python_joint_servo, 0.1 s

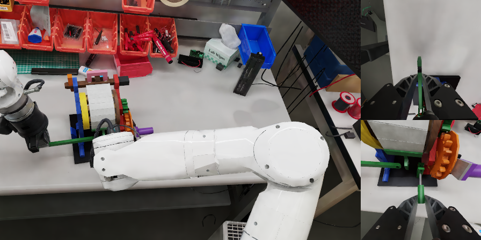R joints 34 -72 -26 -117 167 6 -66, 414 18 76, 51 2 -86, 27 -95 14, 14. L joints -54 -52 71 -92 106 -21 53, 444 217 77, 6 -25 -97, 96 28 -1, 7. Camera -15 -8 858, 60 -15 -79, 0 -98 18
right.servo_j([0.591, -1.263, -0.459, -2.035, 2.911, 0.111, -1.146])
right.gripper.move(0.014)
left.servo_j([-0.934, -0.900, 1.244, -1.611, 1.852, -0.374, 0.933])
left.gripper.move(0.007)

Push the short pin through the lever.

right.servo_j([0.569, -1.252, -0.442, -2.032, 2.903, 0.116, -1.160])
right.gripper.move(0.000)
left.gripper.move(0.000)
